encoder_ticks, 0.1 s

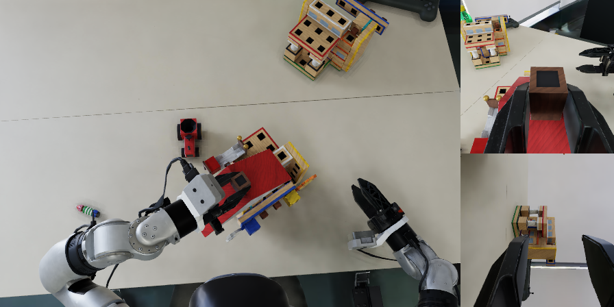R joints 18 -58 -12 14 -48 -50 -29, 255 -258 116, 86 51 -2, 2 1 100, 44. L joints -56 57 -14 -44 -109 52 26, 245 -18 257, 48 -83 -26, -87 -50 -2, 24. Camera 69 12 950, 31 -2 -95, -8 -100 0
2250,1387,1907,2203,1503,1485,1719,44,1409,2700,1892,1550,813,2642,2345,24

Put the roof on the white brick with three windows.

2250,1387,1907,2203,1503,1485,1719,44,1408,2699,1895,1556,816,2639,2348,10
